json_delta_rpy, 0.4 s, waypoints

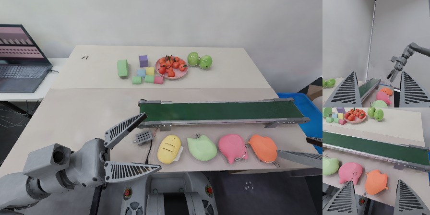R 402 -350 127, 50 17 -85, 30 -95 -1, 117. L 402 94 216, 28 -92 26, -96 -26 10, 118. Camera 309 76 488, 55 -4 -84, -2 -100 3

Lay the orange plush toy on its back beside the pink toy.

{"right": {"position": {"x": -2.0, "y": 0.0, "z": 10.0}, "rotation": {"roll": -0.3, "pitch": -0.2, "yaw": 0.3}, "grip": 0.99}, "left": {"position": {"x": 0.3, "y": -0.1, "z": 0.2}, "rotation": {"roll": 0.0, "pitch": 0.0, "yaw": -0.5}, "grip": 1.00}}
